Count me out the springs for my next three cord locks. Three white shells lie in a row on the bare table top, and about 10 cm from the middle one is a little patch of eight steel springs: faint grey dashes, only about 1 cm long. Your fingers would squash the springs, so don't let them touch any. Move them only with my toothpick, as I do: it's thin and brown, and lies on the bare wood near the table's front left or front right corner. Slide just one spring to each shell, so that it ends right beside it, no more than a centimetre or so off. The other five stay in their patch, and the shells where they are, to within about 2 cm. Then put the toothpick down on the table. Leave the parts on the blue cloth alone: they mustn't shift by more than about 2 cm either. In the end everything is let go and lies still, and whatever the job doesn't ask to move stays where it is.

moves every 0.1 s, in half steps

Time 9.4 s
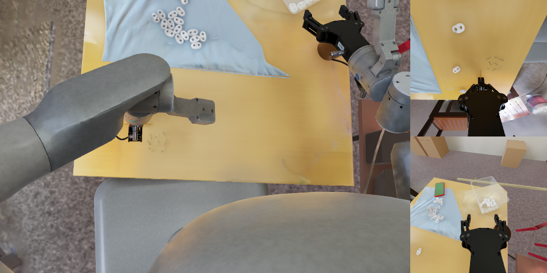C576 R599682341484556581598499521070e622645209 L508716287500600500500500400001e447624247

L507492504500534500500
L507490506501542502500
L512490509503552503500
L519492507501556502500
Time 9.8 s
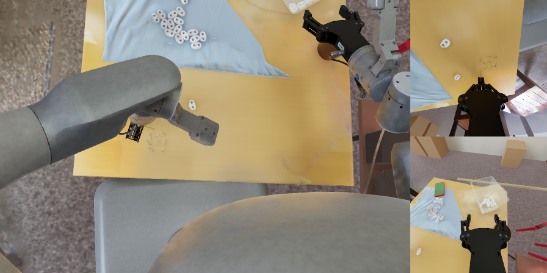C576 R599682341484556581598499521070e622645209 L510715287499600501467500406001e447620253

L521496507501554502500
L521502507501554502500
L522506503501556502500e517478539
L520506503503546503500e518478535
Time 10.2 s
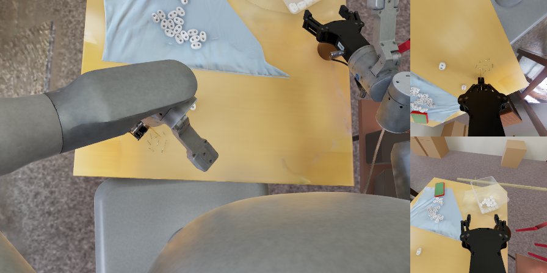C576 R599682341484556581598499521070e622645209 L515716287498600502433500426001e450617259

L515504506504536501500
L513504505502524500500
L507504504502514500500
L506500501500508500500
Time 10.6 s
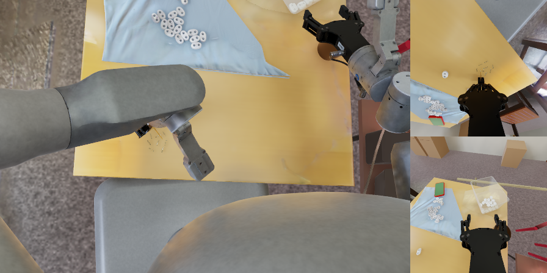C576 R599682341484556581598499521070e622645209 L516717288497600504422500437001e452615262

Le504492509
Le502492509
L501500504
hold
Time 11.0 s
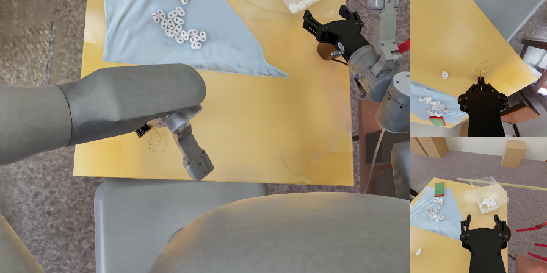C576 R599682341484556581598499521070e622645209 L516717288497600503422500438001e452615263

hold
hold
hold
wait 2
L503498505507500504500
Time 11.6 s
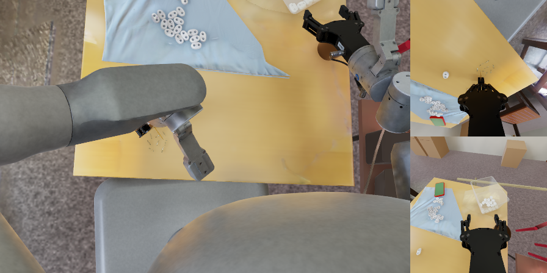C576 R599682341484556581598499521070e622645209 L517717289497600505422500438001e452615263

L506496508514500510500
L508500500509502506500
L505504497
L500506500e507490514
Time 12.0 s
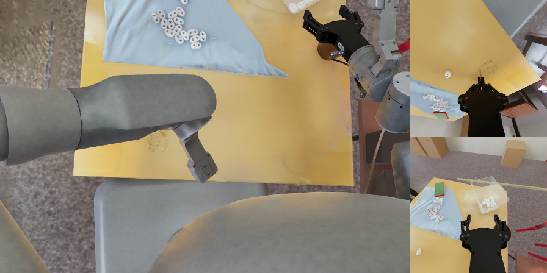C576 R599682341484556581598499521070e622645209 L518717289494599509421501438001e455615265

L499508498e509488515
L502502507
L506502508
L510500511501496502500
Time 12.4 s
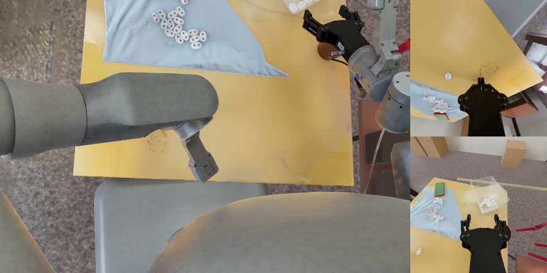C576 R599682341484556581598499521070e622645209 L519718290493599510422501438001e456614267

L514498512501492502500
L516498510502482500500
L515500508502474500500e524502512
L515502506501470502500e528502513
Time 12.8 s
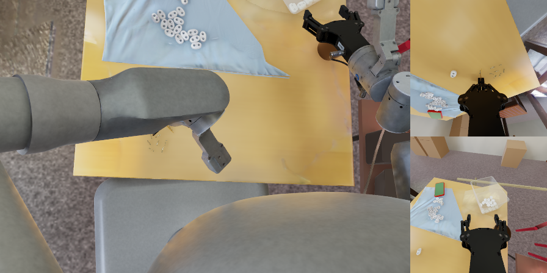C576 R599682341484556581598499521070e622645209 L521718291491599509430501429001e460615268

L513498514503472503500
L515498512501478502500
L515500512500484502500
L513500507500490500500
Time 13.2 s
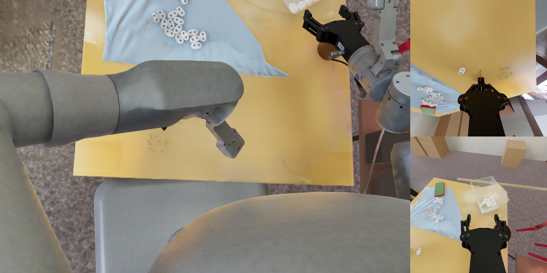C576 R599682341484556581598499521070e622645209 L524718295488599510442501418001e465616270

L510500509
L510502509500498502500e520488518
L512500511e524484520
L506498516
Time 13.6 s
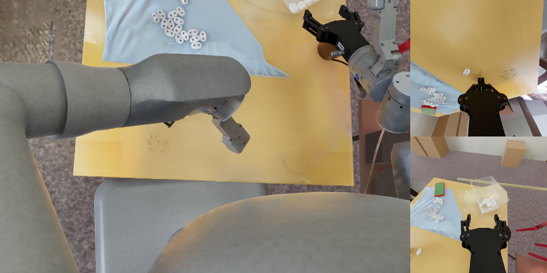C576 R599682341484556581598499521070e622645209 L526718296487599509444500417001e468615272

L505498514501502502500
L506500510
L506500508
L504500507
